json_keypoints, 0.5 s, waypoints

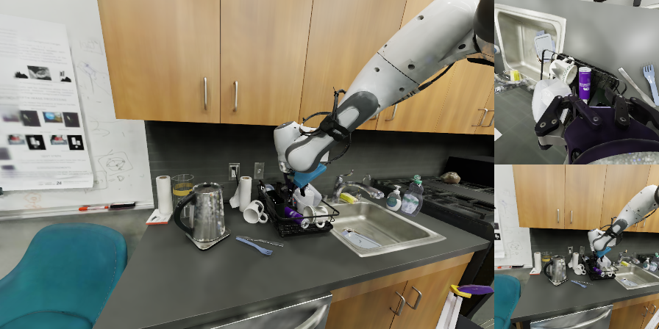R 540 -103 194, -1 -37 -93, 6 93 -37, 69. Camera 135 445 509, 80 -54 -25, -55 -83 4
{"arm": {"points": [540.7, -58.4, 305.1, 537.3, -144.1, 210.1, 542.5, -61.7, 177.2]}}

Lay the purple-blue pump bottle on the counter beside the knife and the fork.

{"arm": {"points": [545.2, -98.5, 183.7, 544.5, -188.6, 94.1, 545.4, -113.3, 57.5]}}
